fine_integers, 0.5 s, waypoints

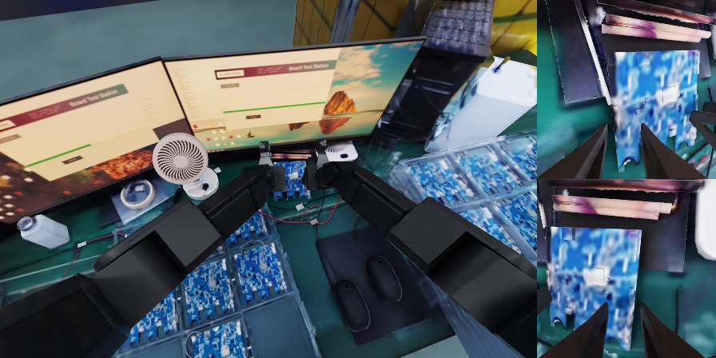R 596 -100 31, 37 34 -86, 21 -94 -28, 32. L 588 6 37, 43 -27 -86, -4 -96 28, 32. Base. Camera 216 25 677, 51 0 -86, 1 -100 0
59630,-9953,3090,-27478,-2082,-5882,3185,58838,633,3691,27867,277,6394,3210,0,0,0

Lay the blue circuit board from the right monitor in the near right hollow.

59595,-9960,2074,-27600,-1974,-5796,3218,58765,696,2615,28006,183,6397,3230,-54,-10,6
